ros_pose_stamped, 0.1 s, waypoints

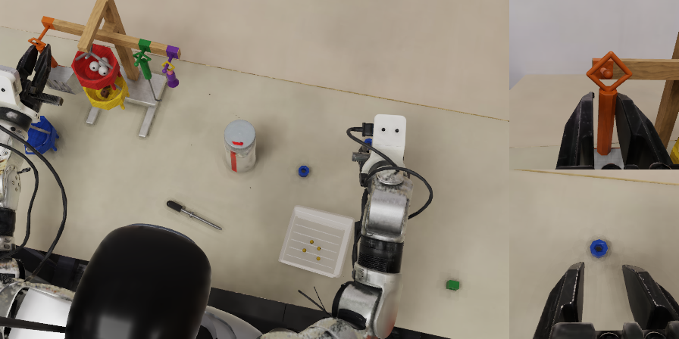R 396 -218 50, 67 11 -73, 16 -99 0, 29. L 388 322 177, 100 -3 7, -3 -100 1, 12. Camera -22 -115 992, 34 8 -94, 24 -97 0
right_pose: {position: {x: 0.3963, y: -0.2175, z: 0.0500}, orientation: {x: -0.928, y: -0.074, z: -0.363, w: 0.028}}
right_gripper: {position: 0.0291}
left_pose: {position: {x: 0.3880, y: 0.3217, z: 0.1768}, orientation: {x: 0.681, y: -0.006, z: 0.732, w: 0.012}}
left_gripper: {position: 0.0120}

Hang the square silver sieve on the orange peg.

right_pose: {position: {x: 0.3963, y: -0.2175, z: 0.0499}, orientation: {x: -0.929, y: -0.072, z: -0.361, w: 0.034}}
right_gripper: {position: 0.0305}
left_pose: {position: {x: 0.3990, y: 0.3228, z: 0.1749}, orientation: {x: 0.683, y: -0.007, z: 0.731, w: 0.012}}
left_gripper: {position: 0.0000}
